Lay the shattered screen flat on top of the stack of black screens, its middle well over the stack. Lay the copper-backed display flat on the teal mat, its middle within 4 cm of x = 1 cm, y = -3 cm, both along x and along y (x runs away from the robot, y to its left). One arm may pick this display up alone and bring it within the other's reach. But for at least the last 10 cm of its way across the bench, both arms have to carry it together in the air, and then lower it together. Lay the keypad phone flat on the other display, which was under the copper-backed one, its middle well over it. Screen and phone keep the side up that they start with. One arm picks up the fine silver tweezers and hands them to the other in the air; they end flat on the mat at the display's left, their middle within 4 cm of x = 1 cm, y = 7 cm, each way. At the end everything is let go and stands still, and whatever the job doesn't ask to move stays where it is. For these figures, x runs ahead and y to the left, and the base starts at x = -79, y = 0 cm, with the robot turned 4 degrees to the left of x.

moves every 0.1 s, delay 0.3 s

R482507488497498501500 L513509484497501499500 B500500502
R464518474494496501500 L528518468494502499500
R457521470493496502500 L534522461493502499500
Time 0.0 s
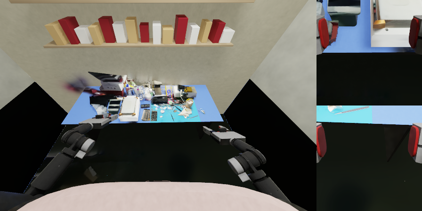C549 R612691358504570571600495499105e609623224 L399684383500566575600501499105e396622245 E500548

R457520470493496502500e504500494 L534521462493502499500
R457520470493496502500e510500496 L535522461493502498500
R458521470493495501500 L534521462493502498500
R457520471494495501500 L534521461493503498500
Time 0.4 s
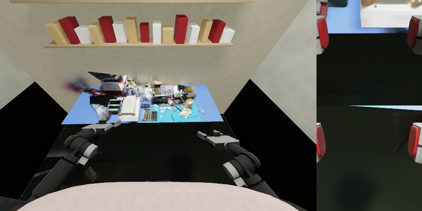C549 R595698347499576565600498504106e606624221 L410693368503573568600499497106e400624238 E500548

R457520470494496501500 L534521462494503498500
R457520470493496502500e494501500 L533522461493502499500
R457519470493496502500e496501503 L534521461493502499500
R459519471493495501500 L535520462493502498500
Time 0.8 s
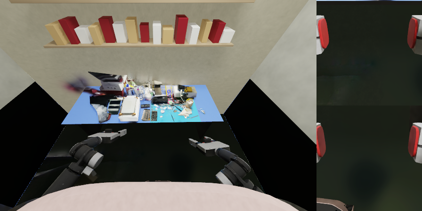C549 R578705336493581558599500511106e605624219 L423702352507579560600496494106e407624230 E500548

R457520470493495502500 L533521461493502498500
R457519471494496502500 L533520462494502498500
R457519470494496501500 L534521462493502499500
R456519470493496501500 L534521462493502499500
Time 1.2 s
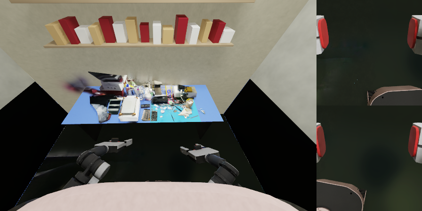C549 R560713324487586549598505517106e600624219 L436711335510585551599494492106e413624224 E500548

R457519471493496502500 L534520462493502498500e503499492
R457518471493496502500 L533521461493502498500e500499494
R457518471493495501500 L532520463494503499500
R475511483496497501500 L519511478496502499500
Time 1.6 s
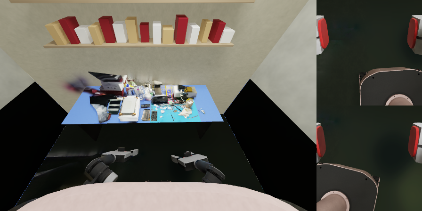C549 R544720313483590541597508522106e593624219 L448720321512590543599491491106e418623219 E500548

R493503495 L508502495
L503498503
L502498502
L502498502
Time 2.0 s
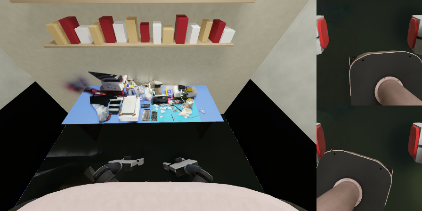C549 R530725304479592534596512526106e587623221 L457726308515592535599488490106e419622217 E500548

L502499502
L502499501
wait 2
B505499501
B510497501
B514496501
B518495500
B519494500
B519494500
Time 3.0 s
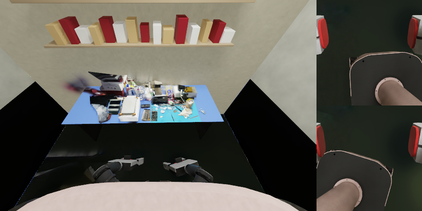C549 R530725304479592534596512526106e587623222 L457726309514592535599488490106e419622218 E500548

B519494500
B519494501
B519494501
B519493501
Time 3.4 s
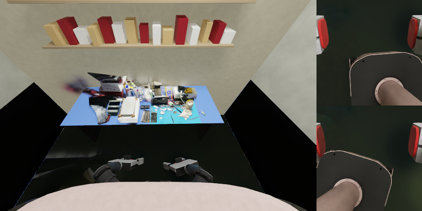C548 R527726305480592534596512525106e583624222 L454727310515592535599488489106e415623219 E500548

B519493501
B519493500
B519494500
B519494501
